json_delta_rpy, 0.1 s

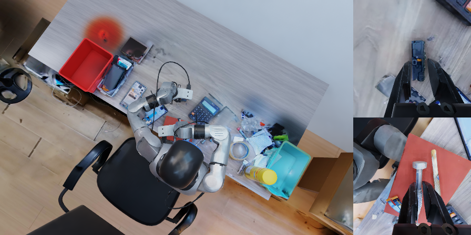R 119 96 65, -12 16 -98, 81 59 -1, 8. L 289 167 23, 11 -30 -95, -92 -38 1, 22. Camera 40 35 1218, 13 8 -99, 52 -86 0

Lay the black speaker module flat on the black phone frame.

{"right": {"position": {"x": -0.1, "y": 1.2, "z": -1.8}, "grip": 0.01}, "left": {"position": {"x": 0.0, "y": -0.1, "z": 1.1}, "grip": 0.17}}
